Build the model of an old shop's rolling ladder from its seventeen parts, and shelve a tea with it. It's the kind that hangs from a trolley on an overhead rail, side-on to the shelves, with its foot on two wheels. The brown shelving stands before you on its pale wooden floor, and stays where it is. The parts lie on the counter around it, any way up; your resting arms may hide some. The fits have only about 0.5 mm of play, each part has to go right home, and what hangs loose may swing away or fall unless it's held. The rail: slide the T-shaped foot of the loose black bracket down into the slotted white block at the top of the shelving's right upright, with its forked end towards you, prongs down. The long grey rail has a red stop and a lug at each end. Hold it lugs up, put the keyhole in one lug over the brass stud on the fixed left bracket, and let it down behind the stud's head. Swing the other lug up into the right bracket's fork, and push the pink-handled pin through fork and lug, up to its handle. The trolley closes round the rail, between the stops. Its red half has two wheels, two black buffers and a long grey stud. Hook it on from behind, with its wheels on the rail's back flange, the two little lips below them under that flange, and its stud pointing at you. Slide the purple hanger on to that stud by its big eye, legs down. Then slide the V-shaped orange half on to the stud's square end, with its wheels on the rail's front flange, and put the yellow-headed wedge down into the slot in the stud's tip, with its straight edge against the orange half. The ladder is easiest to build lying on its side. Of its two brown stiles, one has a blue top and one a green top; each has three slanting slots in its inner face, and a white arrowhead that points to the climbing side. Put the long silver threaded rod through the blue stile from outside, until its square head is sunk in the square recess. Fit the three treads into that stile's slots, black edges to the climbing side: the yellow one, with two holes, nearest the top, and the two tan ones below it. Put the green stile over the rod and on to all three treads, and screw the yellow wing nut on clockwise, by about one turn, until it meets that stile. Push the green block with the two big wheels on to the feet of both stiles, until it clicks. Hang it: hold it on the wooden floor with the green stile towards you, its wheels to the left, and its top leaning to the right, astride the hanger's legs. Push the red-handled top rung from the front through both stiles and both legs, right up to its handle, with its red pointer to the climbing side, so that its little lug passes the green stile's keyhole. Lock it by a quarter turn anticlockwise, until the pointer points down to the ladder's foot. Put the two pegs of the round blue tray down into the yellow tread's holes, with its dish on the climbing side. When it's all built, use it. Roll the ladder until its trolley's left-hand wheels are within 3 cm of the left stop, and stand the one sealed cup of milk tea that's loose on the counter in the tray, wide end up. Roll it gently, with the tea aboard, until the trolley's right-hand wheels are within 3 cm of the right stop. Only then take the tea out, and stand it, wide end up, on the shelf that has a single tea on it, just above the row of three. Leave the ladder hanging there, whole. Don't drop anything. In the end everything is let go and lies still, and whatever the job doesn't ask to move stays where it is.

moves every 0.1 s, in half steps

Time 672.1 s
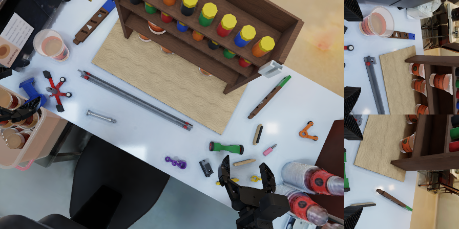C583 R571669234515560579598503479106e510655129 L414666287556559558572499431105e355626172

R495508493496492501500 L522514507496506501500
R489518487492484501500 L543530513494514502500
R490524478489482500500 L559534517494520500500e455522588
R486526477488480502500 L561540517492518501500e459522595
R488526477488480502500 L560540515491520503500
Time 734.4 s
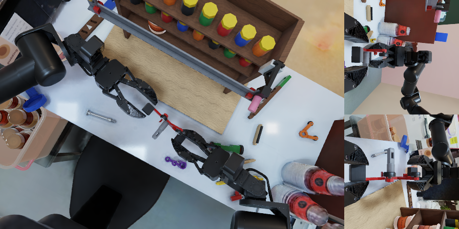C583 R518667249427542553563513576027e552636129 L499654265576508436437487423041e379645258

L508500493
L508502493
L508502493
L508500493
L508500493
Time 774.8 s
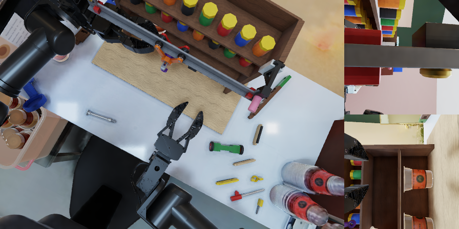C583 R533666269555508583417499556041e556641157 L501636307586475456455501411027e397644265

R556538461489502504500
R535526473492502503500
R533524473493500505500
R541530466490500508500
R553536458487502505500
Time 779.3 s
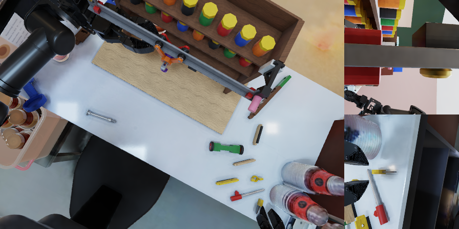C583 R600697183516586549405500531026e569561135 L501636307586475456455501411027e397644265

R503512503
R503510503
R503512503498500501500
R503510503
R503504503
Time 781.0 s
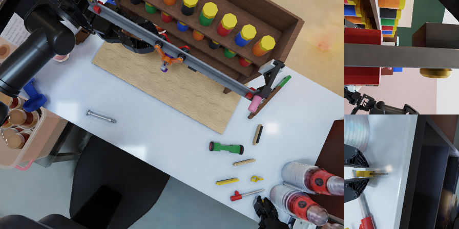C583 R602709188515587547405500531014e573574133 L501636307586475456455501411027e397644265

R498500501500500500483
R497500499500500500491
R497500499500500500491
R497500499500500500491
R497488499
R497474499
R502458499
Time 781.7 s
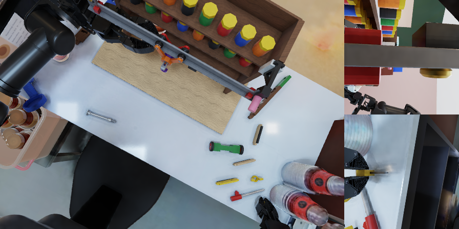C583 R602706188515587547405500531010e572571134 L501636307586475456455501411027e397644265

R501448502
R501466502
R498488501
R497500499
hold
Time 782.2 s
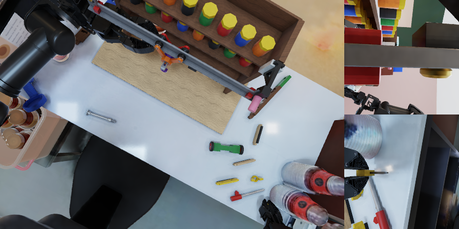C583 R602701188515587547405500531010e571565135 L501636307586475456455501411027e397644265

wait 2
R486490522506500498491
R470482542513500493491
R457476553519500493491
R453476553520502495491
R453476553518502496491
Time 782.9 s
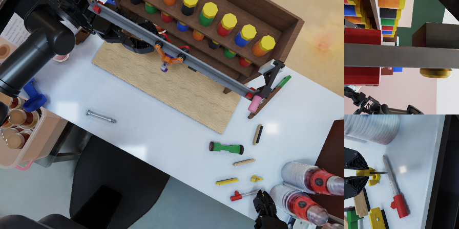C583 R595696199521579557405502532010e571565134 L501636307586475456455501411027e397644265

R452474555518500496491
R453472555519500493491
R453472553520502495491
R467484533512502498491
R470482534512502498491
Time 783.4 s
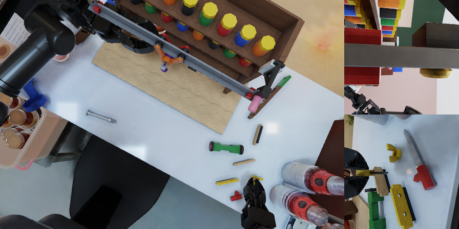C583 R586690210525570567406502533010e571568132 L501636307586475456455501411027e397644265

R463472545516502497491
R451468553520500495491
R469480532512500498491
R469482532510502499491
R465472544515502495491
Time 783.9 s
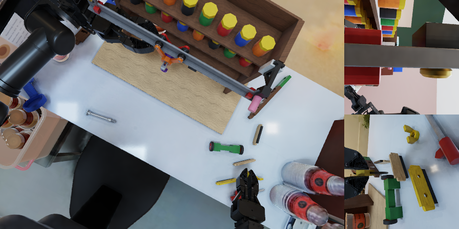C583 R579684219529560574406503535010e572573131 L501636307586475456455501411027e397644265

R450464556520500497491
R470476534513502500491
R470476536512502498491
R465466544517502494491
R453462553520500497491
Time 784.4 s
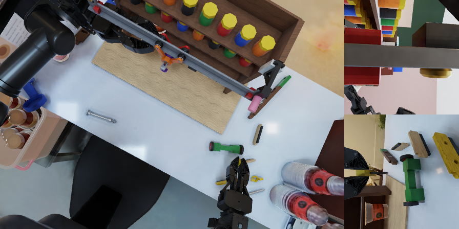C583 R568676231533547582407501536010e572582130 L501636307586475456455501411027e397644265

R471476533512500498491
R471474533512500498491
R462466543517502494491
R453460553520500495491
R470474534513500500491
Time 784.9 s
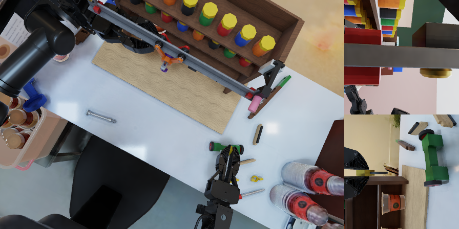C583 R560669240535535587407500537010e572594131 L501636307586475456455501411027e397644265

R464462542516502497491
R445446560525502491491
R429432574530502494491
R432434571528502494491
R430430571529502492491e462612520
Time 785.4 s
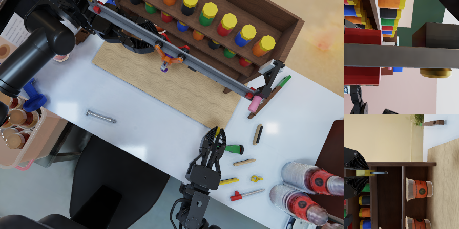C583 R545655256538513592408499538010e568614135 L501636307586475456455501411027e397644265

R433432568529502492491e454616525
R435434563528504494491
R437434562527504493491
R435430561526504491491
R432432560526504491491
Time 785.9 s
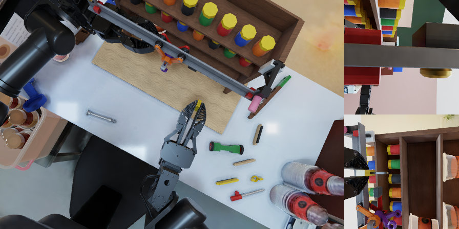C583 R530639270540489591409498540010e557638144 L501636307586475456455501411027e397644265

R432430560528504490491
R434430559526504489491
R436428559526506489491
R438422558528506488491
R448424557526508484491e474504613
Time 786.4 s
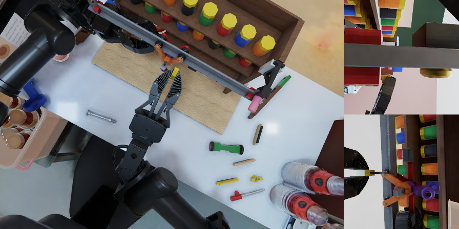C583 R512619286542461582411497545010e542652167 L501636307586475456455501411027e397644265

R457424553528510484491e488486617
R470464536521504486491
R485508518508500493491
R496522508e515484524
R499514503e521478529
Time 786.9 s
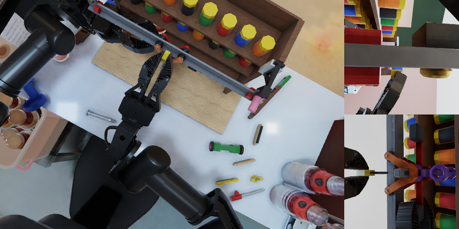C583 R507615292542449575412498548010e541649183 L501636307586475456455501411027e397644265

R496512501
R499518503
R500514500e516482522
R502512499e521474529
R498508501
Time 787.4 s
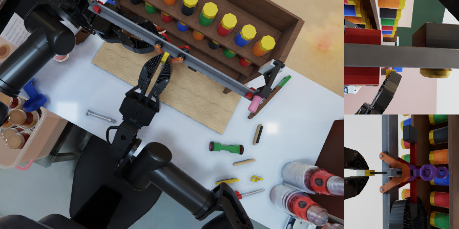C583 R507618292542449575412498547010e545646187 L501636307586475456455501411027e397644265

R498510501
R500512500e508486516
R500506500e508486516
hold
hold
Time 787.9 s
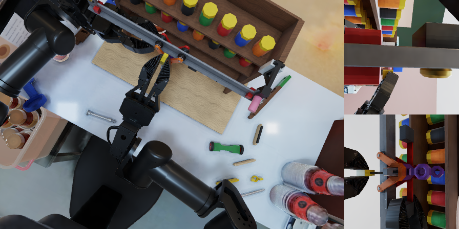C583 R507620293541449575412499547010e546644189 L501636307586475456455501411027e397644265

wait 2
R504502499
R504504499
R502508499
R502512499e505492513
R500514500e503490516
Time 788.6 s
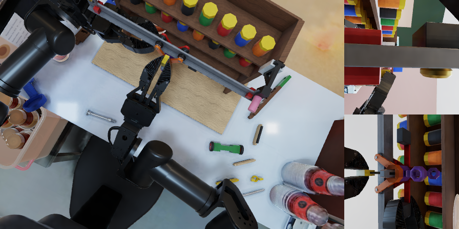C583 R507621292541449575412498547010e547643190 L501636307586475456455501411027e397644265

R499510503
R501514502
R501518502
R501522502
R501522502
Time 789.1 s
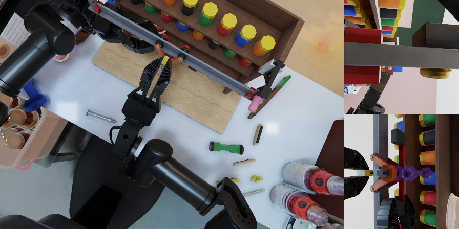C583 R507625293541448575412499547010e546643191 L501636307586475456455501411027e397644265

R501518502
R500512500e500494511
R500512500e502494512
R501510502
R501512502
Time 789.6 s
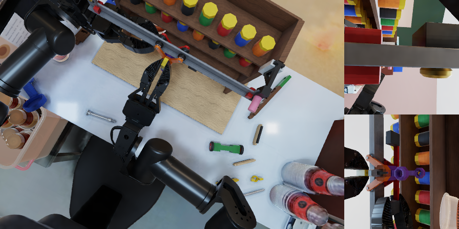C583 R507628293541448575412499547010e546642192 L501636307586475456455501411027e397644265

R501512502
R501510502
R501510502
R501510502
R501510502
R501510502
R501510502
R501510502
R501510502
R501510502
R501510502
R501510502
R501510502
R501510502
R501512502
R501516502
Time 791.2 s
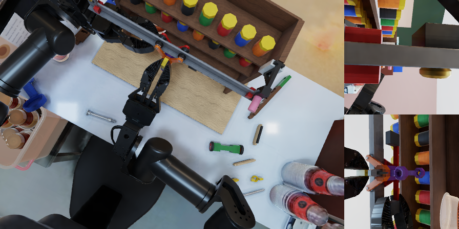C583 R507628293541447575412498547010e546642192 L501636307586475456455501411027e397644265

R501516502
R501514502
R501514502
R501514502
R501514502
R501514502
R501514502
R501514502
R501514502
R501514502
R501514502
R501514502
R501514502
R501514502496502501517 L502500499500500500517
R501514502496502501517 L502500499500500500517
R500510500496502501514 L500500500500500500514
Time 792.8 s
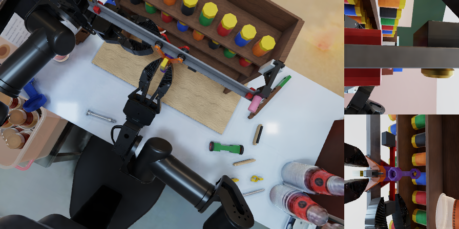C583 R508630293542449575412498548022e545643192 L502636306586475456455501411039e397644265

R497502499498500501506 L499498503500500500506
hold
hold
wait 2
R490514484 L481506513
R482524468 L463512522
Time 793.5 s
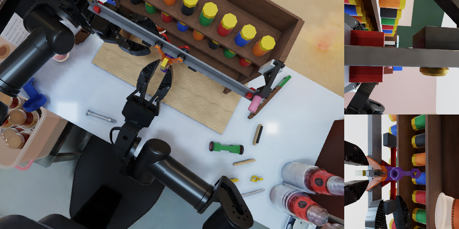C583 R506631291542449575412498548025e545644191 L499636307586475455454501411042e396644265

R476532457 L451514530
R476530456 L451514528
R482528466496500506500 L470526511499494504500
R487526475492500513500 L489538493499488509500
R494520483490500519500 L506552468498486513500
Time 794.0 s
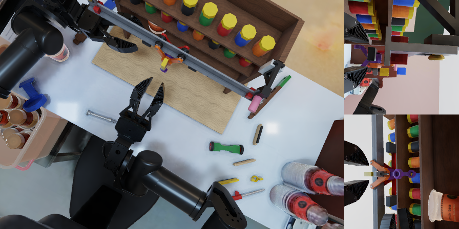C583 R502637283544453576412496548025e543647187 L492642311589477460458499409042e392644264

R497516491488498521500 L514558457497484516500
R502512493488498521500 L518560449498484518500
R504504494494500513500 L511538464500490511500
R504508492491500516500e491516474 L508538468500488513500e471516461
R507516491485500524500e487520464 L513552466500480517500e461516450
